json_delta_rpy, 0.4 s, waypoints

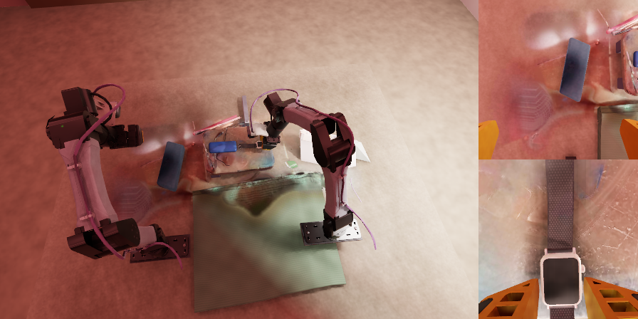R 387 -112 22, -1 37 -93, 100 3 0, 32. L 280 359 301, 46 1 -89, 2 -100 0, 93. Camera -161 27 948, 46 -3 -89, -9 -100 -2

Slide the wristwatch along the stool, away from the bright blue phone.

{"right": {"position": {"x": -0.5, "y": 0.7, "z": 2.0}, "rotation": {"roll": 0.3, "pitch": 0.2, "yaw": 0.1}, "grip": 0.16}, "left": {"position": {"x": -0.1, "y": 0.0, "z": 0.1}}}
